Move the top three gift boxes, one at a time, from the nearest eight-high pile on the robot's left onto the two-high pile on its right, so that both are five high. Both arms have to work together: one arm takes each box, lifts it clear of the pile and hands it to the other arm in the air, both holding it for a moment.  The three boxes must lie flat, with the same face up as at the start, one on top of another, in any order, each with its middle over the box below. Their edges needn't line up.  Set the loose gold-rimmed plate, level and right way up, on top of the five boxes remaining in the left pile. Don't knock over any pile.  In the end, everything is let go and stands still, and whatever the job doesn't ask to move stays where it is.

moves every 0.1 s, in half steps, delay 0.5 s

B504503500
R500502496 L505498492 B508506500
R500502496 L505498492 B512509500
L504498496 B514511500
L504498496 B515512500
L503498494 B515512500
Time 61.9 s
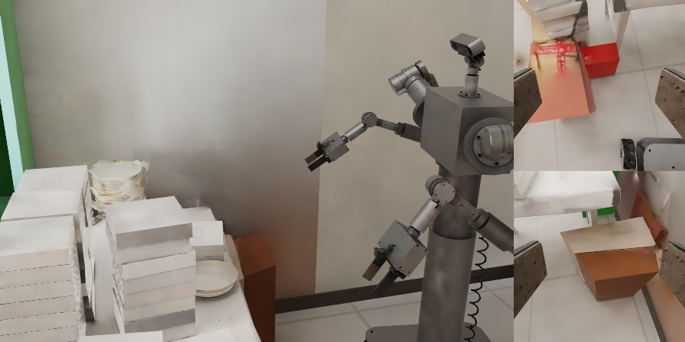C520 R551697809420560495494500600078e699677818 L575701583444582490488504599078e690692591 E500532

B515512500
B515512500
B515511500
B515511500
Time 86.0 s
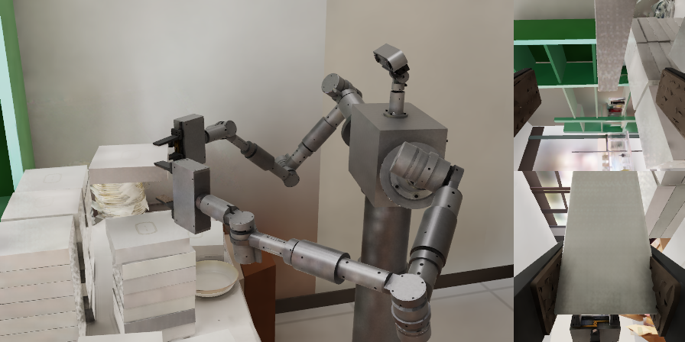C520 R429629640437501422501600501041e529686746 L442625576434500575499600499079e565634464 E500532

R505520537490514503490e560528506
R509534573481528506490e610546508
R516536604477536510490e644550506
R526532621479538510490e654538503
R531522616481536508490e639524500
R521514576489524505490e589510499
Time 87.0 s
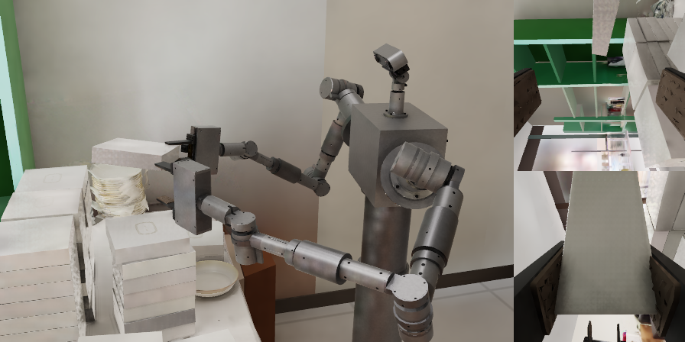C520 R434635667417481447488598483041e560696747 L442625575434500575499600499079e566635464 E500532

hold
hold
R499514506e509500507
R500554524500508496490e535500513
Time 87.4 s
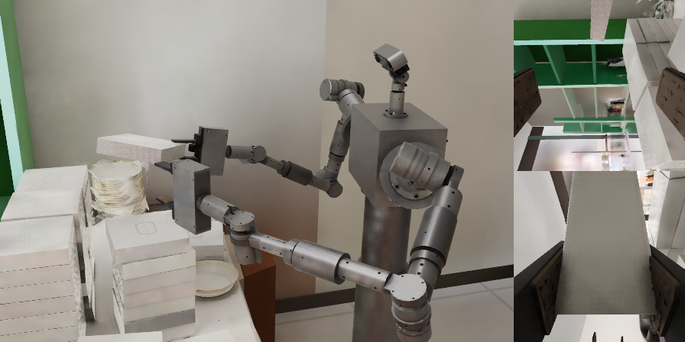C520 R435636671415479452486597483041e569697747 L442625576434500575499600499079e565635464 E500532

R504606547501516490490e571498517
R514652566505522488490e601494520
R532682583505526486490e622484522
R559696594509528487490e635472521
R585698601509530487490e639460515
R605682599511528487490e634450507
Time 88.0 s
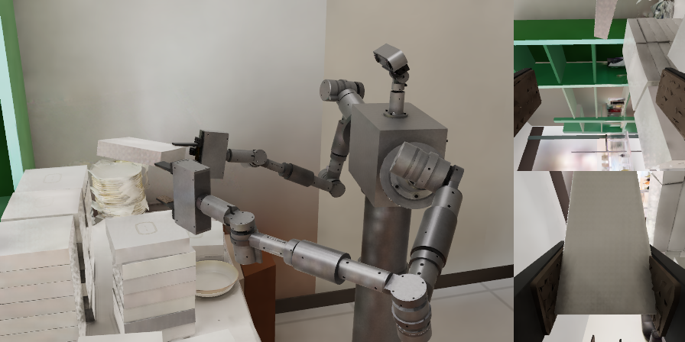C520 R435642674413480455487597482041e574697749 L442625576434500575499600499079e565635464 E500532

R616656590511526487490e620444504
R613622575511522489490e600446500
R597588558509516491490e577452497
R561550534507508495490e545470496
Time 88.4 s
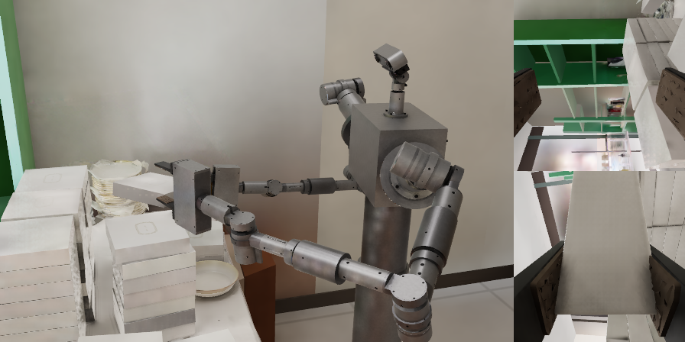C520 R447686696403491476494599491041e602691753 L442625576434500575499600499079e565635464 E500532

R523518512e516488498
R504504502
hold
hold
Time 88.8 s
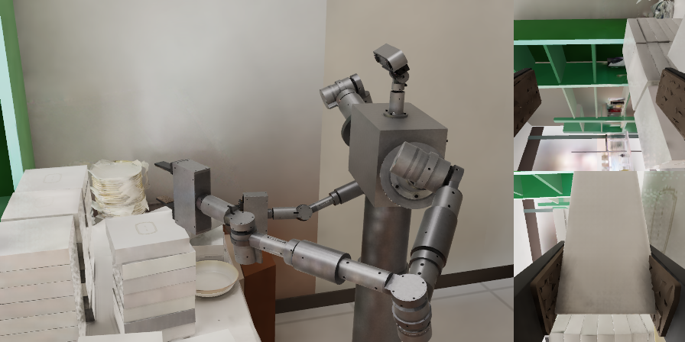C520 R470712712400500491500600499041e622682753 L442625576434500575499600499079e565635464 E500532

hold
hold
R500504500
R500508500
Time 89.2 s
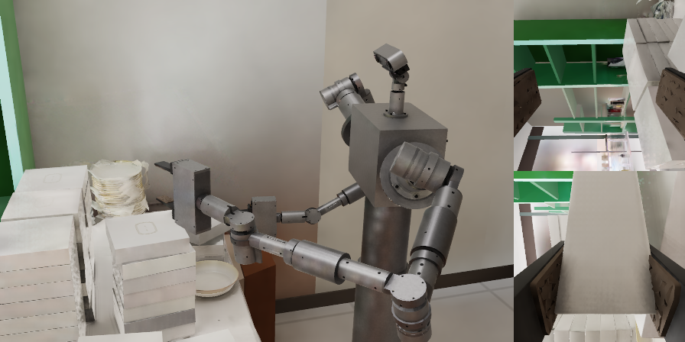C520 R473715714400501492501600500041e626679753 L442625576434500575499600499079e565635464 E500532

R500514500
R500518500
R500520500
R500520500
R500516498
R500512498
R500506500500500500538
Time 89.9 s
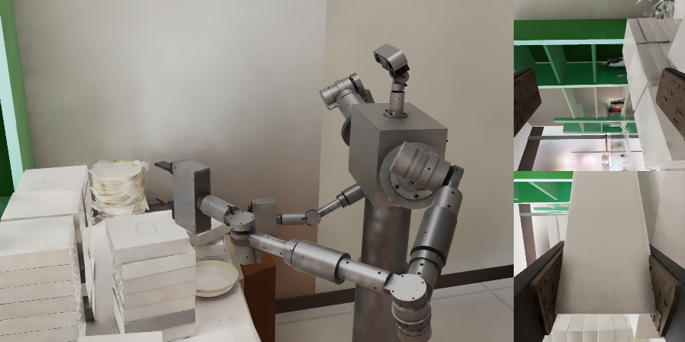C520 R473717714400501492501600500041e625680753 L442625576434500575499600499079e565635464 E500532

R500504500500500500538
R500502500500500500528
R500502500500500498505
hold
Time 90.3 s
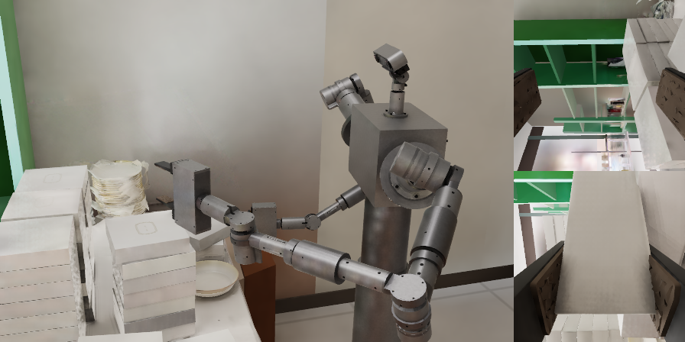C520 R473720713400501492501600500041e624681753 L442625576434500575499600499079e565635464 E500532

hold
hold
R512500501
R524500502
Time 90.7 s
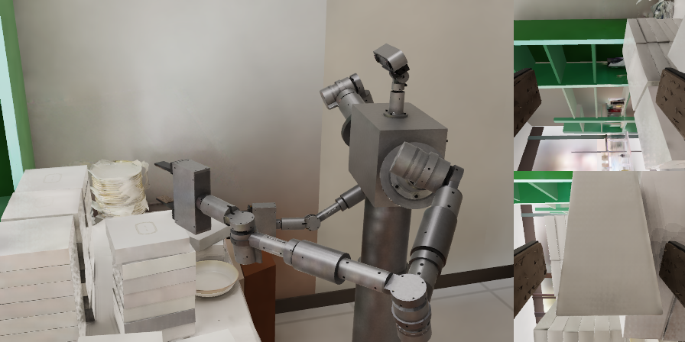C520 R473720713400500492500600500078e624681753 L442625576434500575499600499079e565635464 E500532

R518500502
R518502502
R524500502
R518500502
R518500502
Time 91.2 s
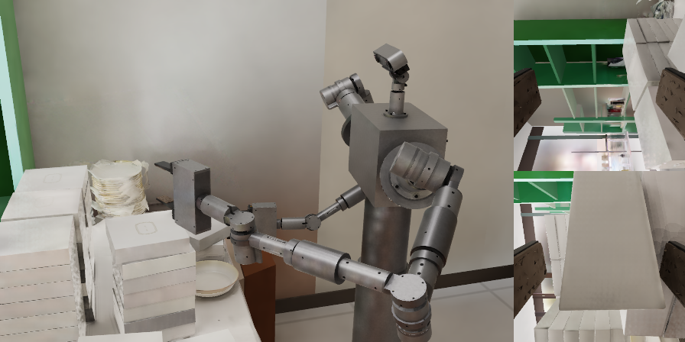C520 R474719713400500492500600499078e625681753 L442625576434500575499600499079e565635464 E500532

R524500502
R518502502
R518502502
R524500502
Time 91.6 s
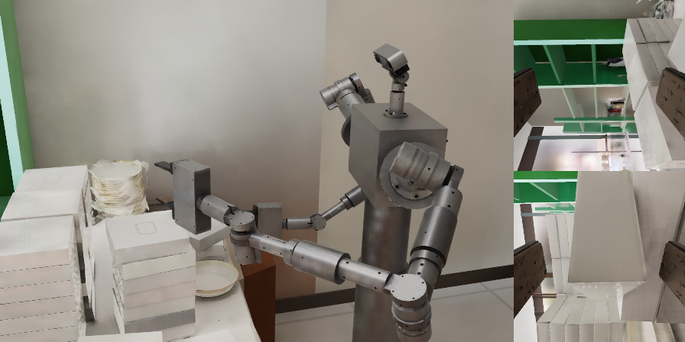C520 R478720713400500492500600500078e628678754 L442625576434500575499600499079e565635464 E500532

R516500504
R510488501500492500500
R510478499500484500500
R514468499500476500500
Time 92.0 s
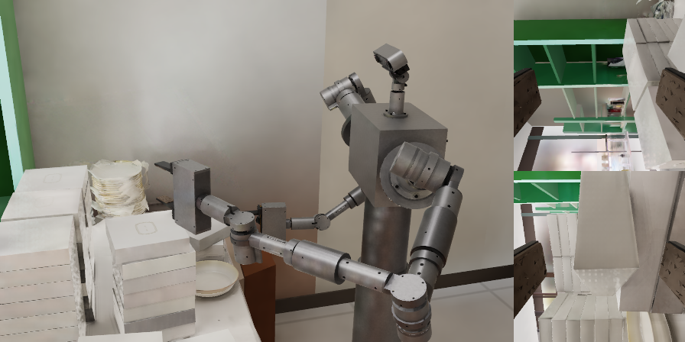C520 R482720713400500492500600500078e630676755 L442625576434500575499600499079e565635464 E500532

R518460500500470500500
R520458500502468500500
R520458502502468500500
R518464500502474500500
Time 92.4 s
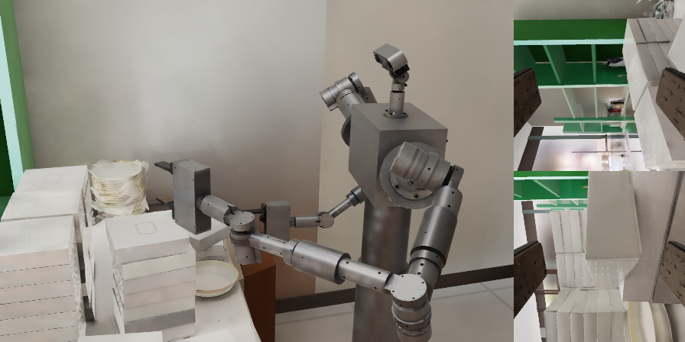C520 R485718714401499488499600499078e631674760 L442625576434500575499600499079e565635464 E500532

R514474499502478500500
R506488501502488500500
hold
hold
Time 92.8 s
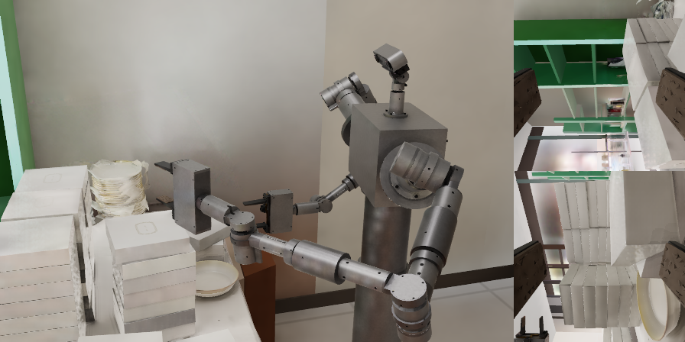C520 R489708713407499464499600499078e627667784 L442625576434500575499600499079e565635464 E500532

hold
hold
L494522497e502514504
L487576489e508554519
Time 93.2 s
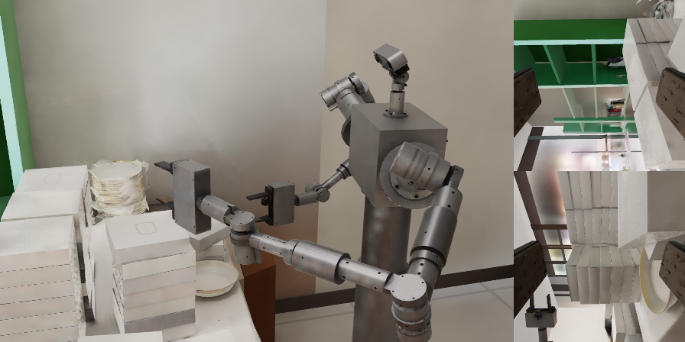C520 R491705714411500455500600500078e623661797 L442625576434500575499600499079e565635464 E500532

L486642483e525598537
L496690484e539622552
L513706489e554622563
L526680496e554602561
L522614498e538562542
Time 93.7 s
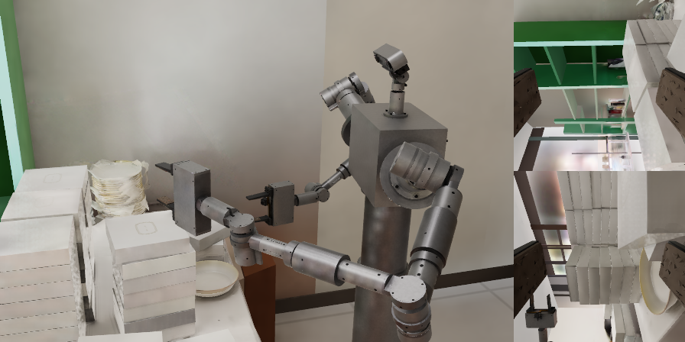C520 R491705714411500455500600500078e623661797 L442628576435499576499600500079e566638466 E500532

L510546499e516524518
L502508500
hold
hold
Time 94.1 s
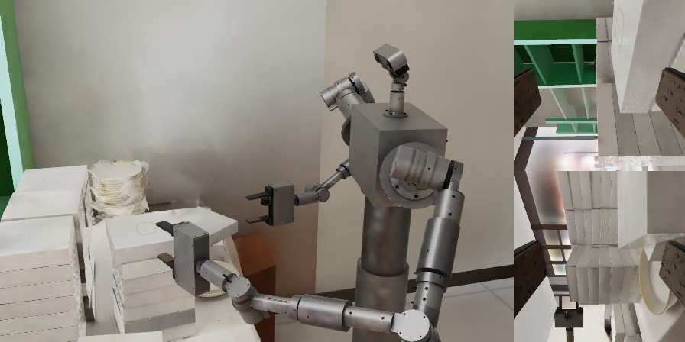C520 R491705714411500455500600500078e623661797 L442667573435500576499600499079e573659475 E500532

hold
R498496482500496498500e489504505
R497484429500484498500e460518518
R502470370500468496500e421534531
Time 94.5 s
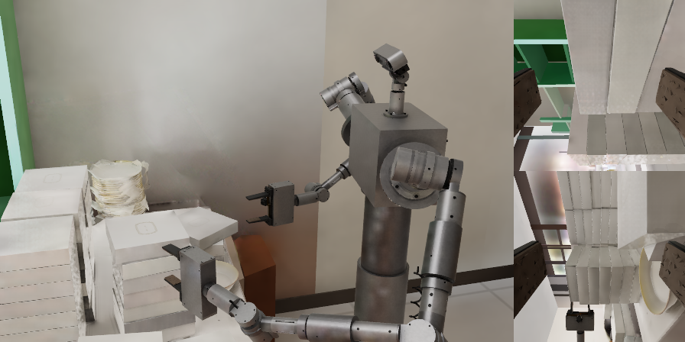C520 R491705714411500455500600500078e621662797 L444678572434501575501600500079e578667480 E500532

R520460327504454496500e386540539
R550458316510446497500e363538541
R576462330514444499500e358528535
R587474364518446502500e369516526
R583488405518456502500e394506518
R553494451512474503500e437502508
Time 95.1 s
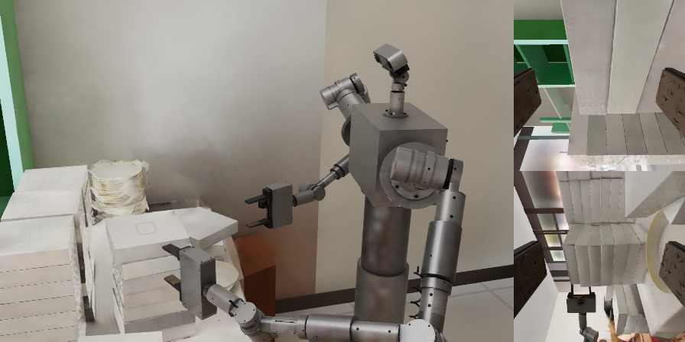C520 R492701694419503441503600501078e611666801 L444678573434501575500600500079e578667480 E500532

R522498482504490498500e474500503
R502500496
hold
hold
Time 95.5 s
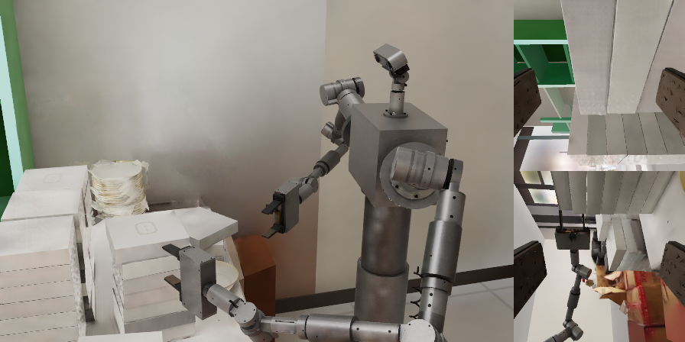C520 R510694659451513414499599515078e584671808 L444678572434501575500600500079e578667480 E500532

hold
R482502500502502502500e492506495
R430508499507506509500e478520480
R363512499515512515500e454538457
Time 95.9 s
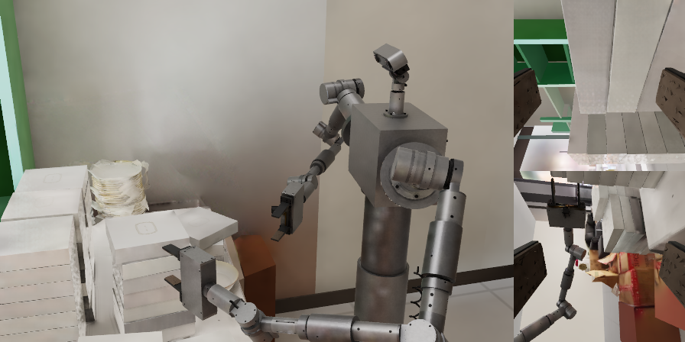C520 R513695656455515412499599517078e578672808 L444678572434501575500600500079e578667480 E500532

R303504499516518518500e432552433
R262488505518520518500e414556413
R238462507517522512500e398556392
R242446508512522503500e387544377
R261426499504518496500e383530360
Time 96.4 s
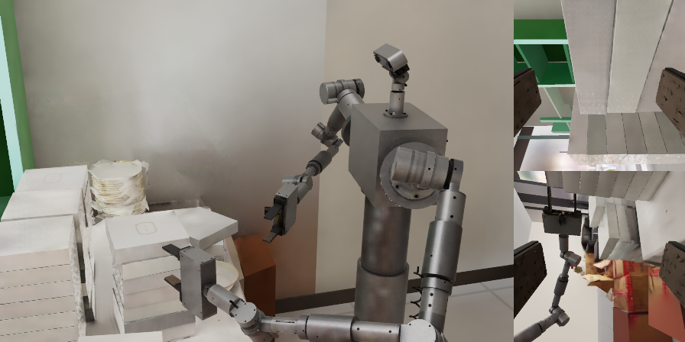C520 R503697657452518414496597522078e574674805 L444678572434501575500600500079e578667480 E500532

R301422483497508488500e385512353
R349424460490498479500e394494349
R398426432484488476500e408480353
R444430410482478478500e423468362
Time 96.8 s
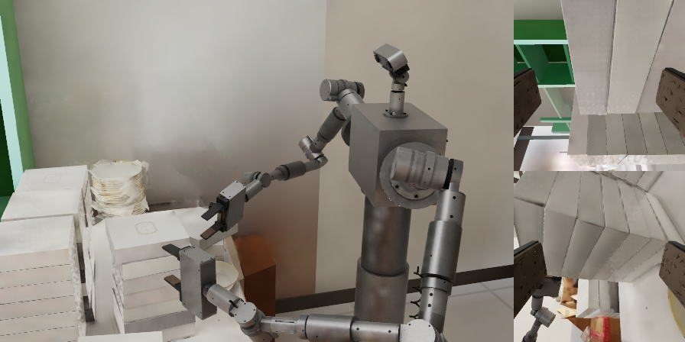C520 R444693660435524428491592539078e553686782 L444678573434501575500600500079e578667480 E500532

R481436404480472480500e441462382
R507442402480472482500e455462399
R518454421483476488500e473470427
R515470449491484493500e484480456
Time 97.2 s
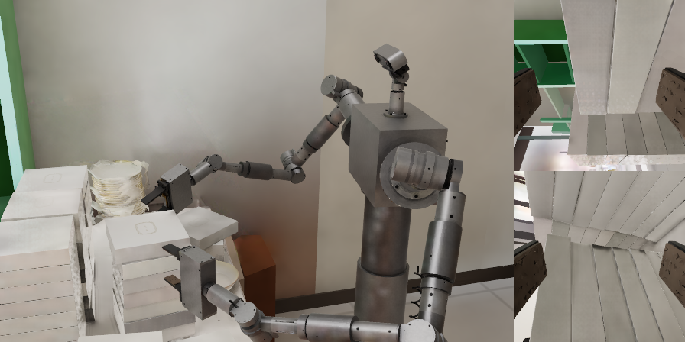C520 R412680655437529428502593536078e534687757 L444678573434501575500600500079e578667480 E500532

R506488480496494498500e496492484
R502496496
hold
hold
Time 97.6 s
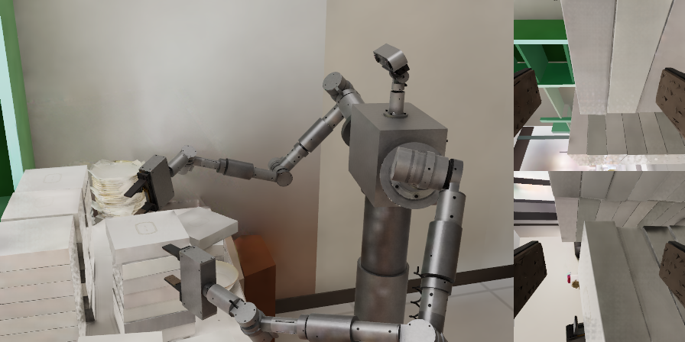C520 R408669636456526414509596525078e522681734 L444678573434501575500600500079e578667480 E500532

hold
R503500488500500500484 L497498506500500500492
R508502477500500500484 L495496510500500500492
R508500481500500500494 L495496508
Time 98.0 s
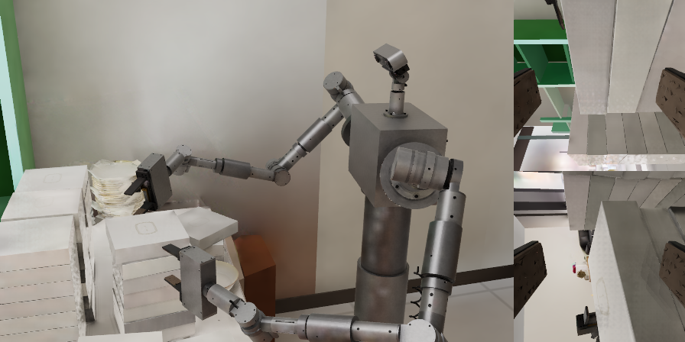C520 R410666632461524411510597522078e520679729 L444678572434501575500600500079e578667480 E500532

R508500483 L495498510
R510502477 L495498512
R508502483 L497498508
R508500483 L497500508
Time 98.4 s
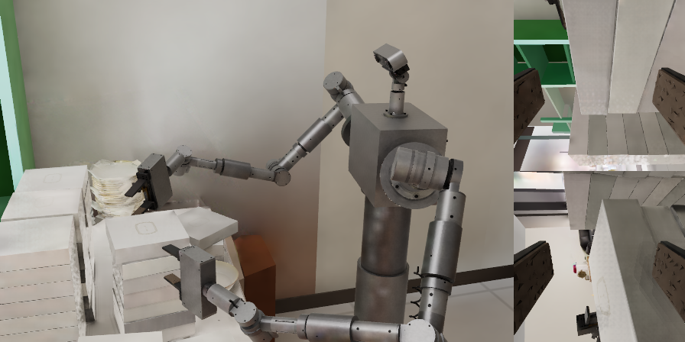C520 R410666630461524411510597522064e520679728 L444677573434500575500600500072e577667480 E500532

R508500477 L495498512
R508500481 L495498510
R510500481 L495498510
R510502477 L495498512
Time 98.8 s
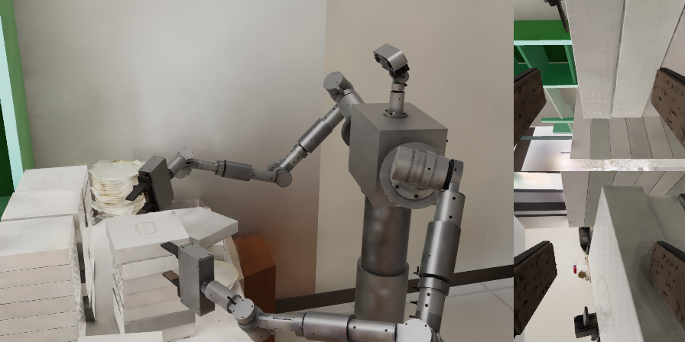C520 R412667627460524411510597522064e521679726 L443677574434500575500600499072e576667480 E500532

R508502483 L497498508
R508500483 L495498508
R510500477 L495498512
R508502481 L497498510
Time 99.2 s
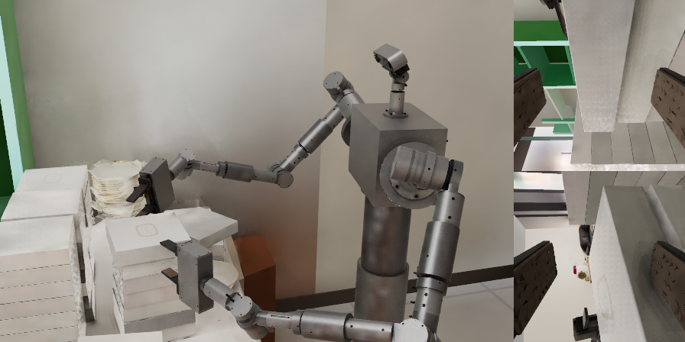C520 R413667623460524412510597522063e522679724 L442676577434500576500600500072e575668481 E500532

R508502483 L495498508
R510502477500498498500 L495498512
R508500481 L497498508
R503500492 L498500504500500500460
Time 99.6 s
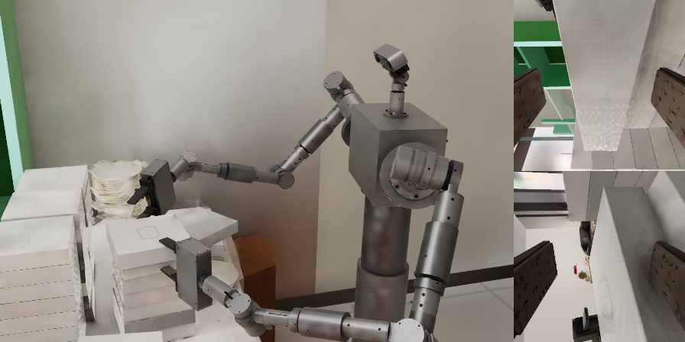C520 R415667619460524412510597522063e523679723 L441676579435500576499600500072e573668482 E500532

L500500502500500500460
L500500500500500500460
L500500500500500500460
L500500500500500500460
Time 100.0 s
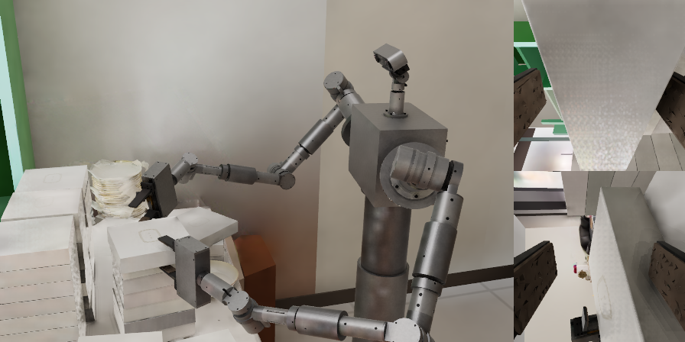C520 R416667615461524411510597522063e523679721 L440675581435500576499600500072e572668483 E500532

L500500500500500500460
R505490509496500502509 L498484500
R510478519492500503509 L496470498
R520470526487500505500 L494452497
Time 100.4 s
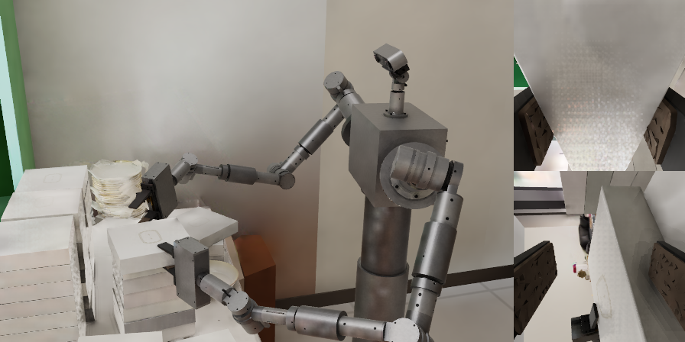C520 R416667615461524411510597522063e523679720 L440676581434501575500600500041e572668483 E500532

R525464531487500507500 L492442497
R529466531487500505500 L492436497
R529464529485500505500 L492438497
R534466527485500507500 L492438497
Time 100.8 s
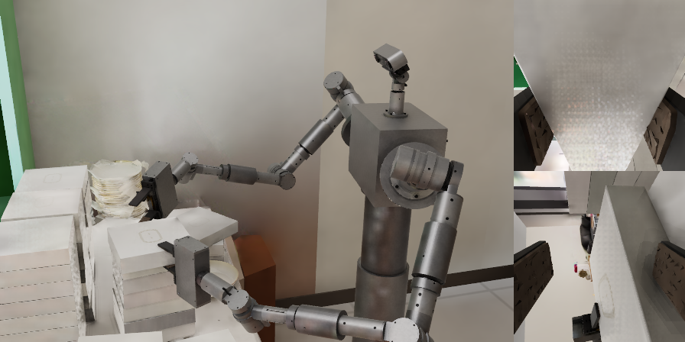C520 R418664616461521410509598519071e525680721 L440674581434501575500600499041e571667482 E500532

R536466526487500507500 L492438497
R532470519489500505500 L492448497
R527476515490500503500 L494458497
R513488507 L498476500
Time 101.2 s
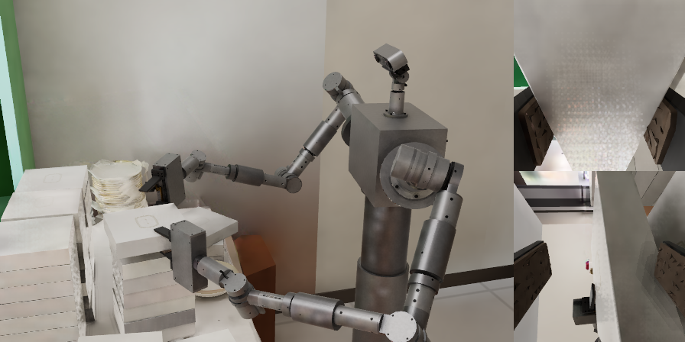C520 R423658620461512409505599511071e530684723 L438664580434501575501600499041e568661478 E500532

L500492500
hold
hold
R503502492500500500494 L497498508
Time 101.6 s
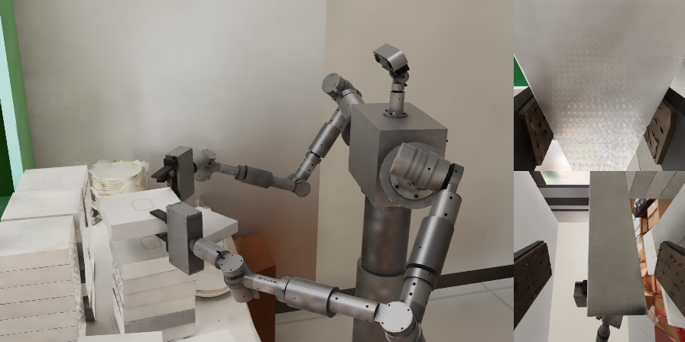C520 R431651625461501408500600501071e537687724 L436652579434501575500600499041e564654474 E500532

R504504484500500500494 L496498516
R504504480 L496498520
R504504480 L496498520
R504502480500498500500 L496496520
R504504480 L496498520
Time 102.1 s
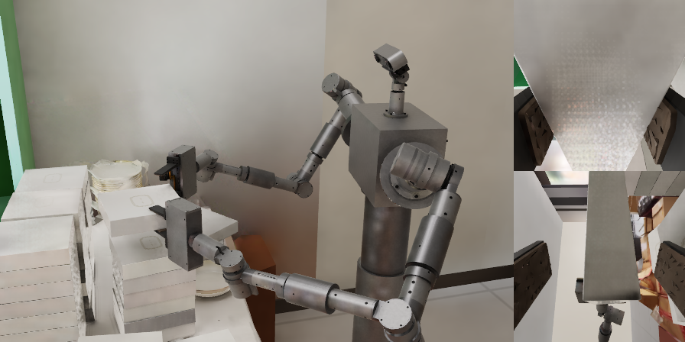C520 R432649625461499408500600499070e539688723 L436650579434501575500600499041e563653473 E500532

R503500490500498500460 L497498512
R502500498500500500460 L500498504
R500500500500500500460
R500500500502500500460 L500498500500500500461
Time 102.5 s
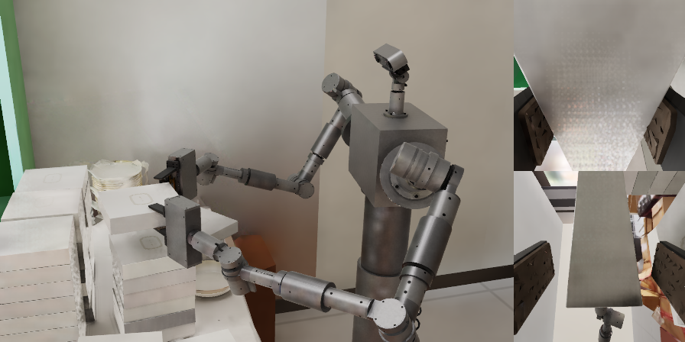C520 R432651623460500408501600499067e540688722 L435650583434501575500600498041e561653475 E500532

R500498500500500500460 L500498500500500500461
R500500500500500502460 L500498500500500500461
hold
hold
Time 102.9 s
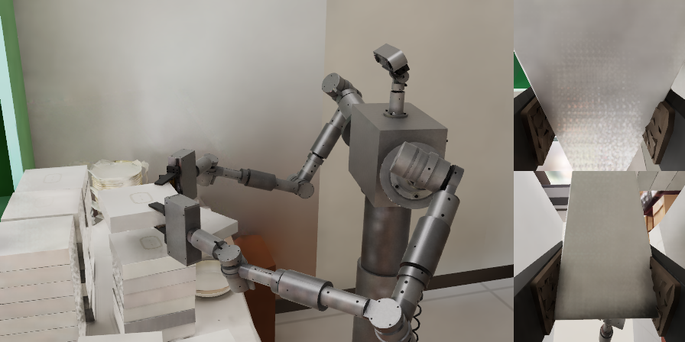C520 R432651621461499408501600499041e540688721 L435650585434501575500600498040e560654476 E500532

hold
hold
hold
hold
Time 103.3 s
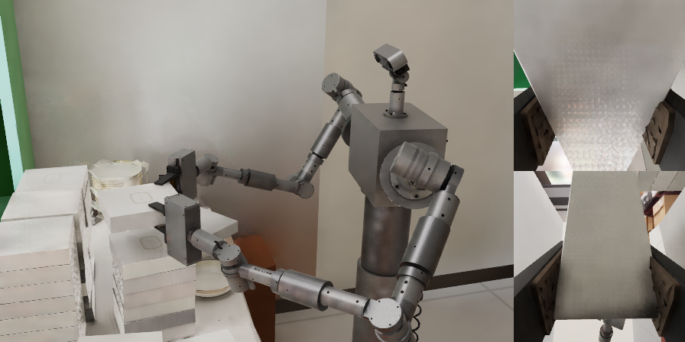C520 R432651621461499408501600499041e540688721 L435650585434501575500600499040e560654476 E500532

L500500500500500500539
L500498500500500500539
L500498500500500500530
L498502500500500500507
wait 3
R501492510 L507492489
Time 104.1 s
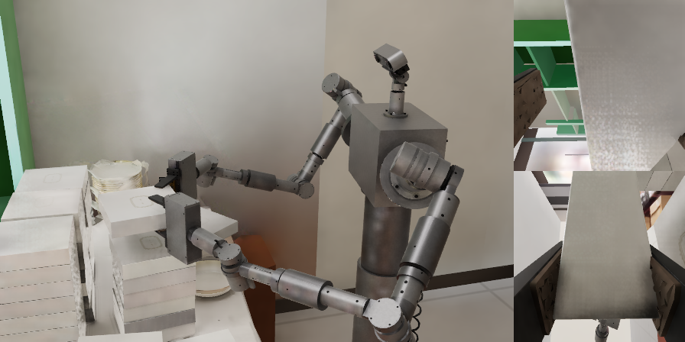C520 R433653621461501408500600501041e540688721 L435649586434501575500600499075e560654476 E500532

R504484522 L514484479
R507476535 L519478466
R508474541 L522476460
R507478537 L519478466
R505482529 L517482471
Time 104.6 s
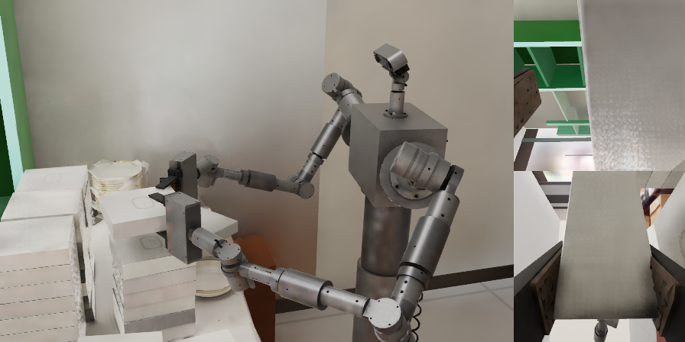C520 R434653620462501407500600501041e540688722 L435649586434500575500600499079e560653475 E500532

R502490516 L507492485
R500498504 L501498494
hold
hold
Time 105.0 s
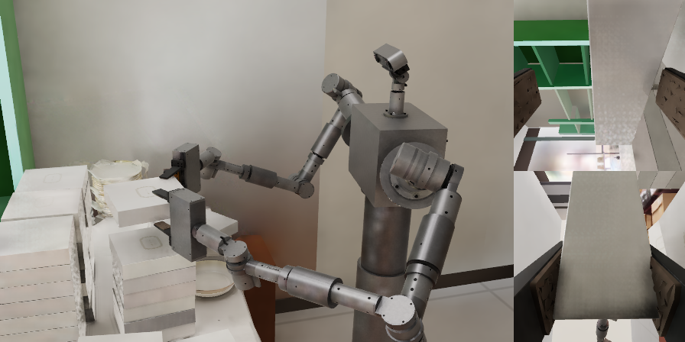C520 R435648626462500407501600500041e540689724 L439644579434500575500600499079e564649471 E500532

hold
R503504508e508504505
R511516531498504504490e528514519
R521530558493508505490e557526534
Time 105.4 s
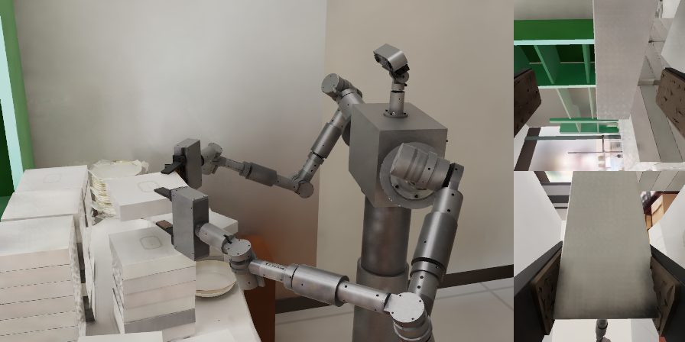C520 R436646629462501407501600500041e541689726 L441642576434500575499600499079e567646468 E500532

R530540583491510507490e582532544
R540548604489514509490e605532554
R547552617489518509490e623526558
R554550622491520507490e631514555
R557542620493522507490e632502549
R557530612493522505490e626492542
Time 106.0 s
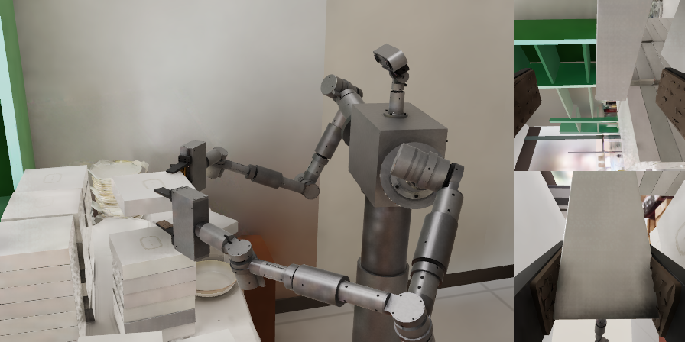C520 R439649637459496409496600497041e549692731 L441642576434500575499600499079e567646468 E500532

R549526593498518504490e607486533
R539516570498514502490e582484524
R524510542498510500490e551488513
R510506517e522494506
